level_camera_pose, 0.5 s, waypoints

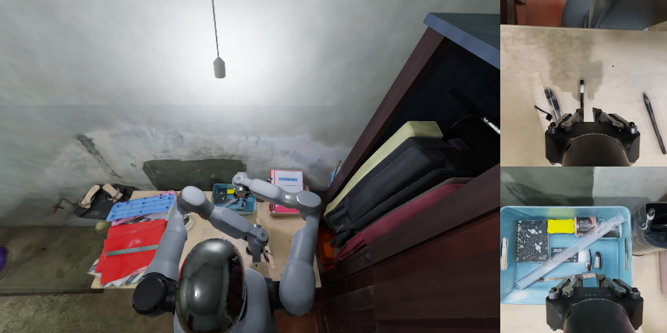R -36 1137 615, -1 98 17, 100 1 0, 24. L 44 1206 298, 0 100 -1, -100 0 -5, 17. Camera 1238, 1 79 62, 100 -2 0
R491784404499598517600501500024 L511801325500600499400500495017

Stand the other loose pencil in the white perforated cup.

R491784404499598517600501500025 L514803319500600493400500495018
